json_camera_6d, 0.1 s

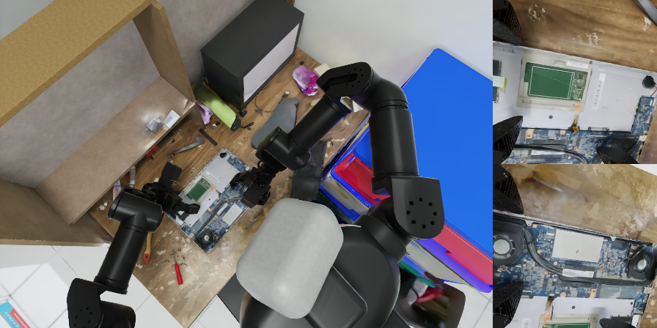R -11 123 1091, -36 47 81, -83 -56 -4, 89. L -210 133 1086, 37 8 92, 81 45 -37, 92. Camera 1092, 0 -29 -96
{"right": {"position": [-0.011, 0.123, 1.091], "rotation": [-0.430, 0.686, -0.588, -0.830, -0.556, -0.042], "gripper": 0.089}, "left": {"position": [-0.210, 0.133, 1.086], "rotation": [0.448, -0.888, -0.101, 0.812, 0.452, -0.369], "gripper": 0.092}}

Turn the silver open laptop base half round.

{"right": {"position": [-0.016, 0.112, 1.093], "rotation": [-0.415, 0.705, -0.575, -0.836, -0.544, -0.064], "gripper": 0.089}, "left": {"position": [-0.208, 0.137, 1.084], "rotation": [0.439, -0.892, -0.104, 0.813, 0.444, -0.376], "gripper": 0.091}}
